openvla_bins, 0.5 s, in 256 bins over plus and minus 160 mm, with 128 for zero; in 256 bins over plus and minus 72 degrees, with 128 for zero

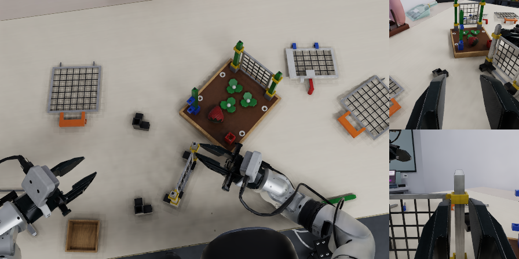R 15 44 852, -87 -45 -19, 39 -88 28, 16. L -200 71 776, 71 -53 46, 67 71 -21, 33. Camera 938, 0 -29 -96

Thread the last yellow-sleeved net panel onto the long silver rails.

129 128 128 128 128 129 100 128 128 128 128 128 128 104
